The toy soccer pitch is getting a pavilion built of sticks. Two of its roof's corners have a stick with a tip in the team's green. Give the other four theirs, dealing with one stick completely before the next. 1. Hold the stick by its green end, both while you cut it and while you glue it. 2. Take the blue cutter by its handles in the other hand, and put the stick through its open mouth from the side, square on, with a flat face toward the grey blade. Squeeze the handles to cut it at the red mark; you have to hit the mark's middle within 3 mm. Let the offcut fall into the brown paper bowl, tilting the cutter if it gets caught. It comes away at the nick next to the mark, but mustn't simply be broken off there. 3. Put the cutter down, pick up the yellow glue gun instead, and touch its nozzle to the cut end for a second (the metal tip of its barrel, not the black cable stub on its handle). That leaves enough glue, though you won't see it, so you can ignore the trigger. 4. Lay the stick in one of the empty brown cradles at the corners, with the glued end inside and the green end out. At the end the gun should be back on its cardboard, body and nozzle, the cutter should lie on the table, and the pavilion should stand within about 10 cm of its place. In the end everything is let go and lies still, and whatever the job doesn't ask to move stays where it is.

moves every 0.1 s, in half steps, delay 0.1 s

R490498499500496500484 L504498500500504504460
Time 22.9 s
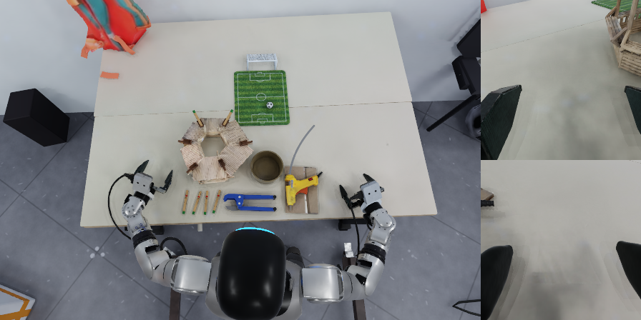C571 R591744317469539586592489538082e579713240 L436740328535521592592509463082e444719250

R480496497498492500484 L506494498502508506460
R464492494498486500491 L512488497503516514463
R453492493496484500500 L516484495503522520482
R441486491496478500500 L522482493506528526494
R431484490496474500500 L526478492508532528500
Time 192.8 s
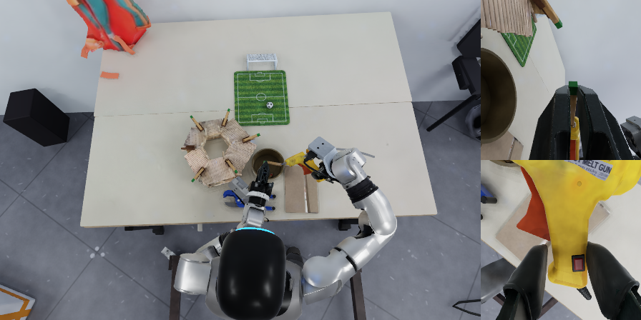C571 R557724315470595511573515567029e579679273 L520714322523506597525403500006e477730255

L494500500
L494500500
L494498500
L496496502
L498496502
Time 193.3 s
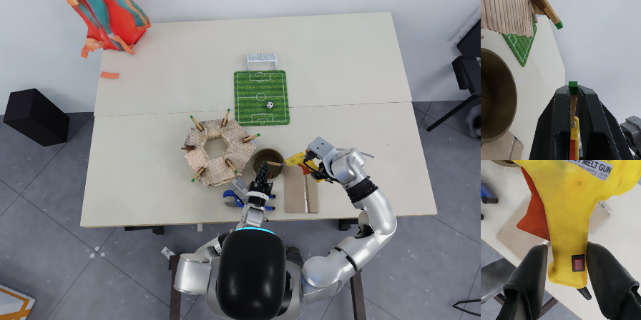C571 R556724315470595511573515567029e579679273 L520714322523507597525403501006e477730255

L500494502
L500496502
L502496502
L502496502
L504496502
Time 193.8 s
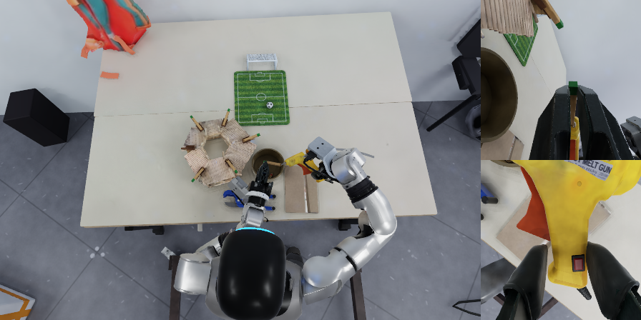C571 R557724315470595511573515567029e579679273 L520714322523508597525403502006e477730255

L506496502
L506496502
L504496500
L502494500
L502494500
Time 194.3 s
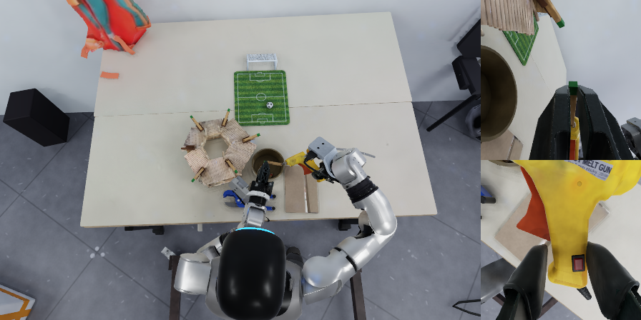C571 R557724316471595511573515567029e579679273 L520714322523508597524403502006e478730255

L502494500
L502494500
L502496500
hold
hold
hold
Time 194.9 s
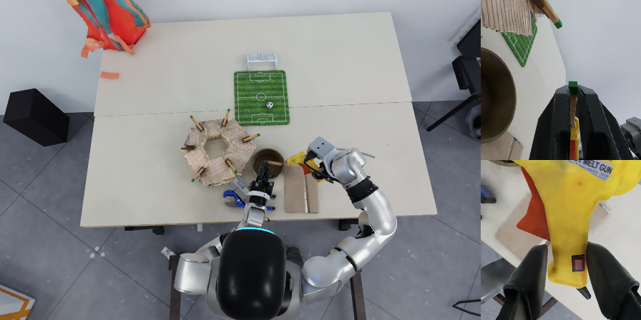C571 R557724316471595511573515567029e579679273 L520714322522507597525403501006e478730255

hold
hold
hold
hold
hold
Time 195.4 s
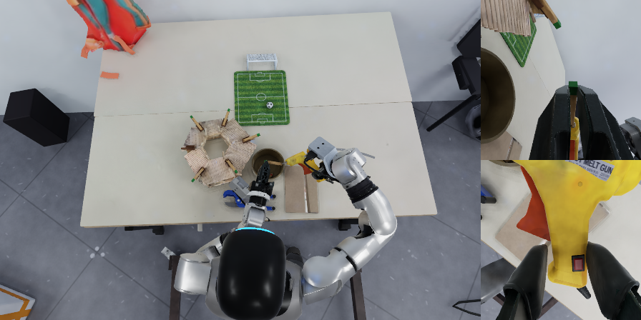C571 R557724316471595511573515567029e579679273 L520714322522507597525403501006e478730255

hold
hold
hold
hold
hold
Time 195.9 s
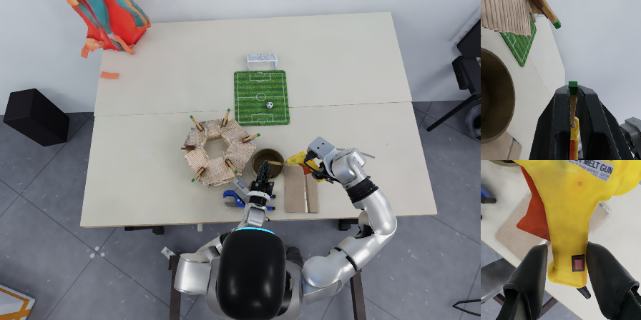C571 R557724316471595511573515567029e579679273 L520714322522507597525403501006e478730255

L492498500
L484496501
L472494504
L466494504
R506506502502494498490 L456488507498494498495
R506510498502486498490 L448490509496490498495
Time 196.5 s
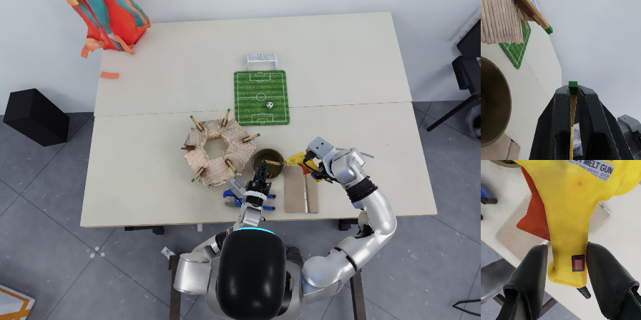C571 R557724316471595511573515567029e579679273 L518710322525503597525403497006e474730256

R506516498504474498490 L441492511494488500495
R508520498504466494490 L435484514496488498495
R506522496504458492490 L431480516498486498495
R504524494503456490490 L429476518498486498495
R506526494503456490490 L427478520496486500495
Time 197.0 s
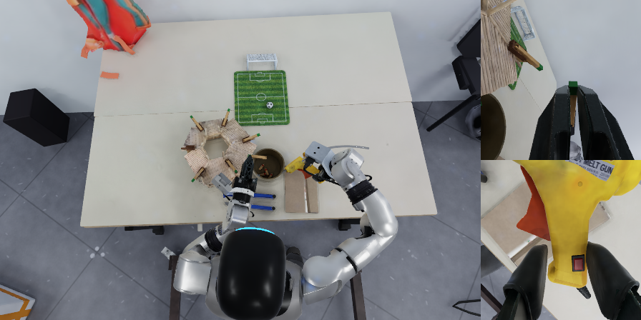C571 R558729315473596507557510581029e580680272 L507704324518500598524403495006e468729258

R506526492503456490490 L427478522496486500495
R506524492503456490490 L425484524496486500495
R506524492505454490490 L423488525496486498495
R504524494505454488490 L419492525496486498495
R504524494503454488490 L419492525496486498495
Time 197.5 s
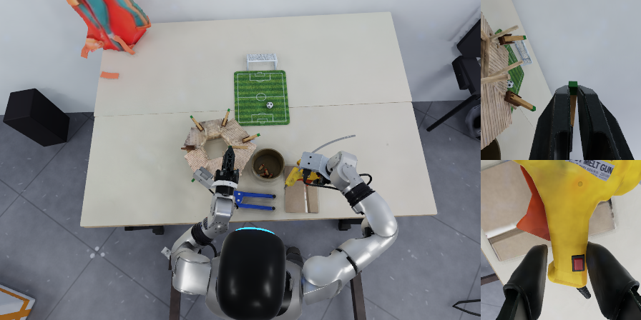C571 R559735314478598502531505595029e581681271 L494698327511497599524403494006e462726261

R502524494503456488490 L417496525496488500495
R500526492501456490490 L415500523496488500495
R500524496503460490490 L413504519494488498495
R498522498504462492490 L413504517494486498495
R500522498502474494490 L411510515494488498495
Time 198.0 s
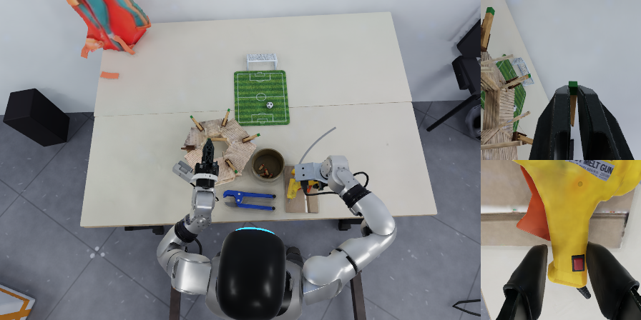C571 R559741312487599498496501600029e581683272 L479695332505496600524403494006e452722259

R500524500502484496490 L411516513494488500495
R500524500500494498490 L413526511492490500495e476494461
R502520500 L418528509492490500495e486500463
R502512500 L438522506494492502495
R502508500 L448524503494494502495
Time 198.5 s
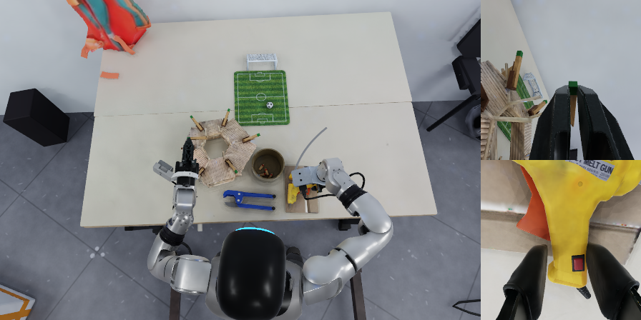C571 R559746312489599498486501599029e580685272 L465698334502497600524403497006e447721253

R500506500 L454530503492494502495
R500506500 L456530503490494503495e505506480
L462528500492496502495e511512483
L464526500492496504495
L466524498492494506495
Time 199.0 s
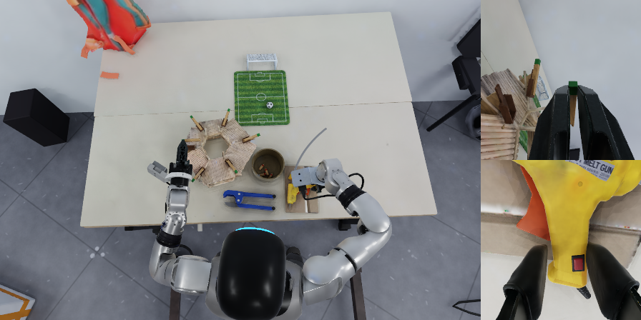C571 R559748312490599498486500599029e580686273 L460703334503499600523403499006e448722250

L470522500492494504495
L472522498492494502495e512508491
L474524498492496502495e516512491
L472522498492496506495
L472514500494494508495
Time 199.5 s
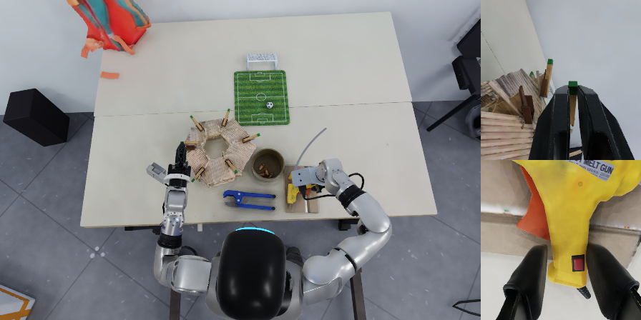C571 R559748312490599498486500599029e580686273 L459707334504501600523403500006e450724248

L476512497494494504495
L476508497494494504495e502502496
R500500500500500500524 L476508497494494502495e502502496
R502500500500500500524 L476508497494492504495
R502500500500500500516 L478506499494492504495
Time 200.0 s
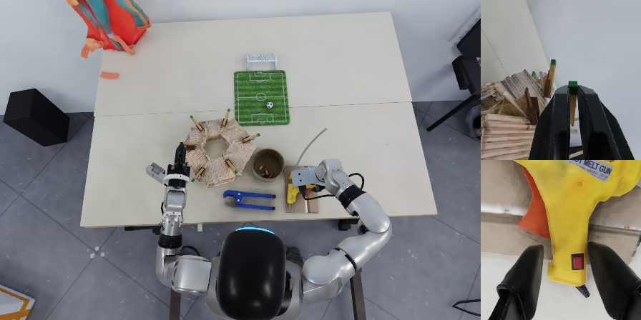C571 R559748312489599498486500599042e580686272 L458708334504502600525403501006e451725248

L482506499496494502495
L488504499
L494504498
hold
hold
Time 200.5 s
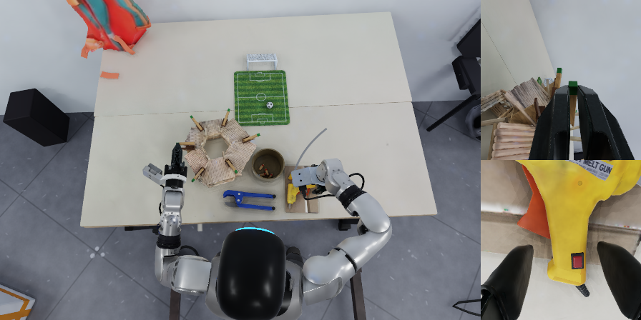C571 R559748312489599498486500599051e580686272 L456709334501504600526403503006e451725247

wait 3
L494508498
L490516497
L490514497
L494512498
L496512500e522512499
L496514500e526514500
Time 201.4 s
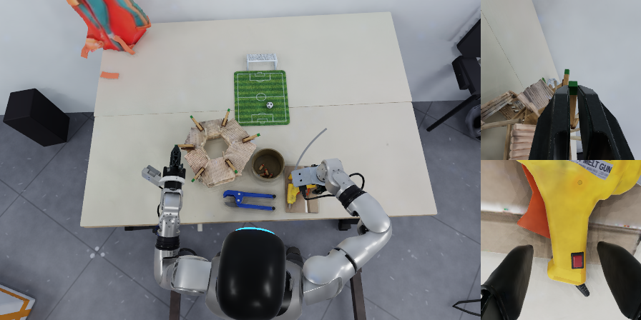C571 R559748312490599498486500599051e580686272 L454712334501504600526404504006e451725246

L496514500
L496510500
L500508500
L502506500
L506504502e520510505
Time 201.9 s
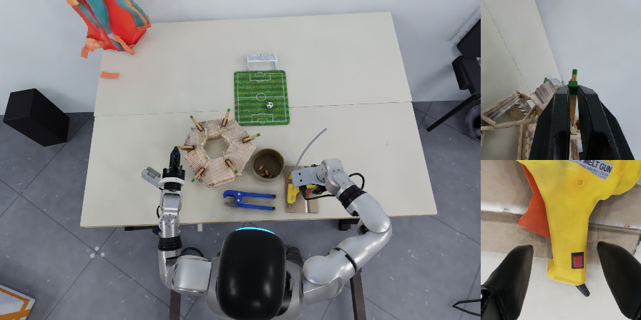C571 R559748312490599498486500599051e580686272 L453715334501504600526404503006e454726245

L506502502e520508505
L504500502
hold
hold
hold
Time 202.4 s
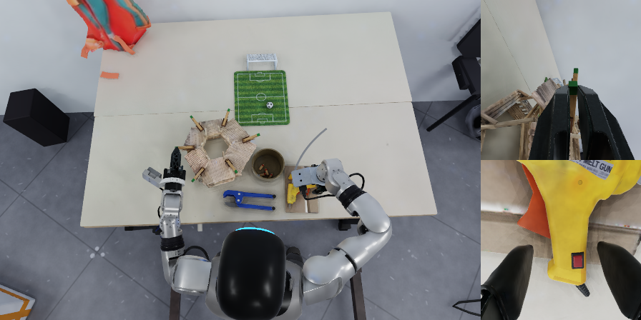C571 R559748312490599498486500599051e580686272 L454715334501504600526404503006e456727246

hold
hold
L502498500500502500514
L502498500500502500512
L502500500500502500508
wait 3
R500484500 L499498484
R500468500 L498496466
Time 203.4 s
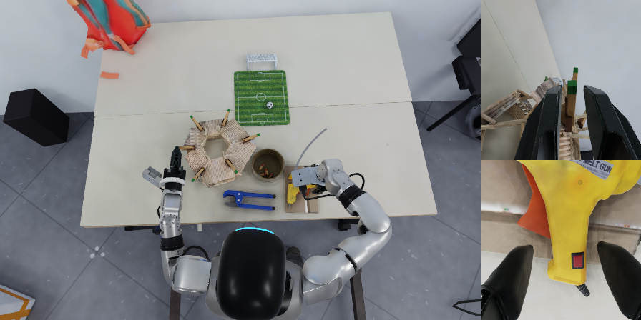C571 R559748312490599498486500599051e580685272 L454715333501504600527404504017e456727245

R502454500 L491488452502500506500
R498448500 L489482449503500512500
R496464502 L492482466503500510500
R500466500 L488478475505502512500e503498482
R504466500 L485482477503502514500e499498486
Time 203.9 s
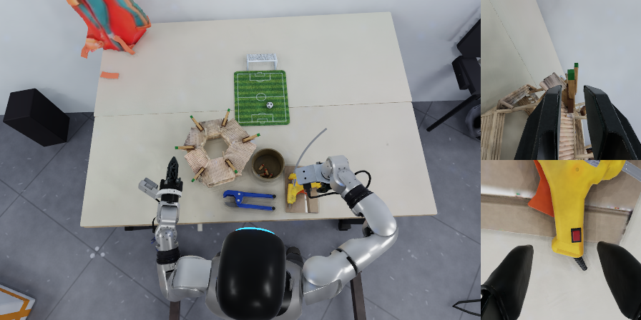C571 R561740312491600498487501599051e581681271 L452714325501504600532405504017e455726237

R504464500 L480486473501500516500
R500474502 L487488481501500512500
R502478500 L491488488500500508500
R504482500 L494492492
R506482502 L492496492500500506500
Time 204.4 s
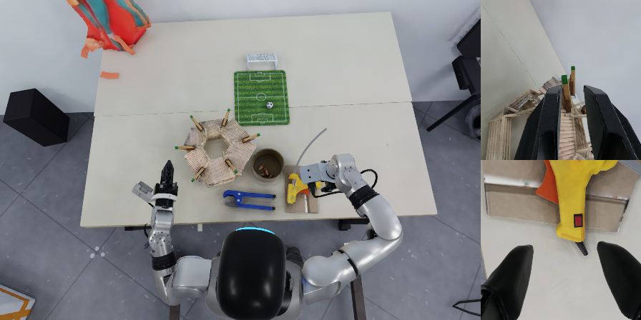C571 R564735311491600498488501599051e583679269 L449711321501503600541409503017e454725235

R504482502 L492496492
R506482502e502480496 L492496492500500506500e504502498
R504482502e502478496 L492496492498500506500e506504500
R502492498 L494498494
L496498496
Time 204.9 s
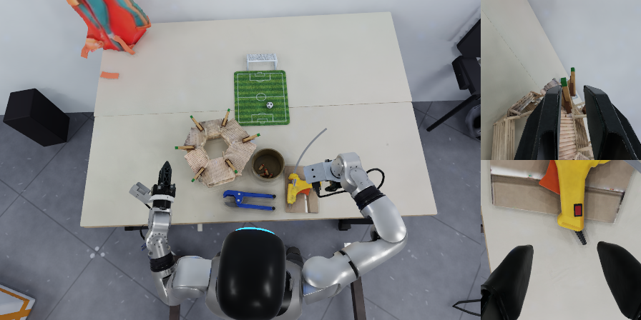C571 R565731310490600498486501599051e583676268 L448710320502504600544410502017e454725235

hold
hold
R498498502
hold
hold
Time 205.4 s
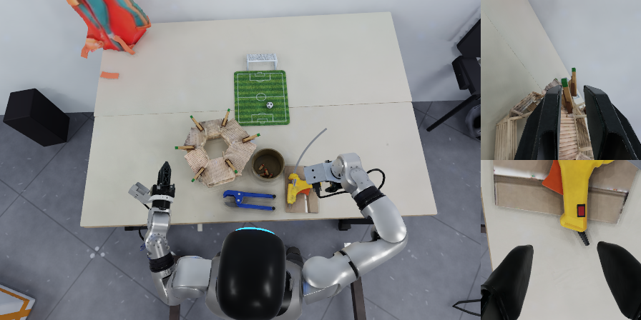C571 R565732310490599498486501599051e583675268 L448710320502504600545411503017e454725235

hold
hold
hold
hold
hold
